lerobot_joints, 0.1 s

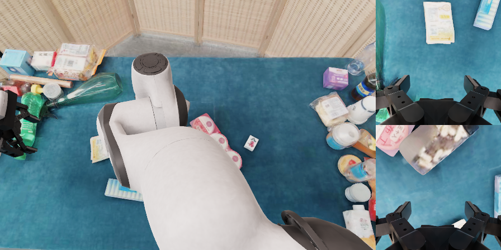R joints 50 29 -17 -109 20 136 79, 512 119 104, -5 8 -100, -97 21 6, 85. L joints -19 4 49 -136 -24 131 78, 435 456 169, 7 -26 -96, -96 -26 0, 85. Camera 229 -21 845, 39 6 -92, 11 -99 -2
{"right_j1.pos": 50.3, "right_j2.pos": 29.4, "right_j3.pos": -17.1, "right_j4.pos": -108.8, "right_j5.pos": 19.8, "right_j6.pos": 135.7, "right_j7.pos": 78.5, "right_grip.pos": 100, "left_j1.pos": -18.9, "left_j2.pos": 3.9, "left_j3.pos": 49.4, "left_j4.pos": -135.6, "left_j5.pos": -24.5, "left_j6.pos": 131.1, "left_j7.pos": 78.0, "left_grip.pos": 100}

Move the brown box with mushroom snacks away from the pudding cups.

{"right_j1.pos": 52.8, "right_j2.pos": 27.0, "right_j3.pos": -20.4, "right_j4.pos": -113.9, "right_j5.pos": 20.1, "right_j6.pos": 138.9, "right_j7.pos": 89.9, "right_grip.pos": 100, "left_j1.pos": -19.7, "left_j2.pos": 0.1, "left_j3.pos": 49.4, "left_j4.pos": -138.2, "left_j5.pos": -20.0, "left_j6.pos": 132.9, "left_j7.pos": 72.6, "left_grip.pos": 100}
